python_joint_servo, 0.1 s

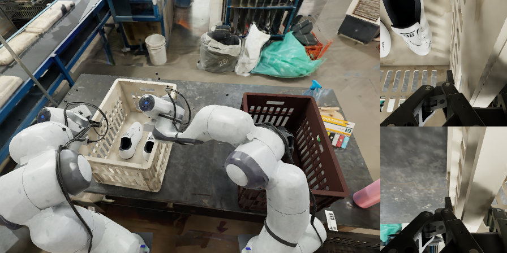R joints 26 29 20 -91 -47 130 79, 605 160 268, 52 -8 -85, 17 99 1, 39. L joints -25 -4 50 -136 -42 157 69, 552 535 265, 55 -9 -83, 17 99 0, 40. Camera -113 -7 1112, 61 3 -79, 2 -100 -2
right.servo_j([0.458, 0.501, 0.356, -1.593, -0.820, 2.271, 1.382])
right.gripper.move(0.039)
left.servo_j([-0.440, -0.073, 0.865, -2.367, -0.725, 2.734, 1.209])
left.gripper.move(0.040)

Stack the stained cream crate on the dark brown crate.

right.servo_j([0.458, 0.500, 0.358, -1.592, -0.819, 2.266, 1.379])
right.gripper.move(0.038)
left.gripper.move(0.037)
